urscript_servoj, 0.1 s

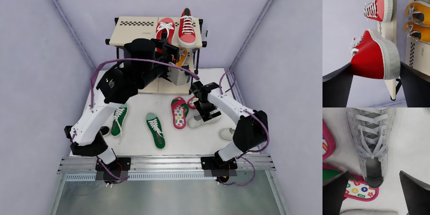R joints 22 93 74 -74 22 95, 264 -228 108, 10 -36 -93, -95 -31 2, 87. L joints -55 97 134 -49 -19 84, 317 5 522, 80 -57 -19, -18 8 -98, 73. Camera -113 16 849, 50 1 -86, -1 -100 -1
servoj([0.3842, 1.6222, 1.2845, -1.2872, 0.3772, 1.6535]) # right
rq_move(2) # right
servoj([-0.9615, 1.6976, 2.3471, -0.8550, -0.3333, 1.4632]) # left
rq_move(44) # left

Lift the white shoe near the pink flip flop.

servoj([0.3316, 1.6416, 1.2270, -1.1617, 0.3803, 1.5980]) # right
rq_move(0) # right
servoj([-0.8614, 1.8192, 2.4245, -0.8207, -0.2315, 1.5021]) # left
rq_move(162) # left
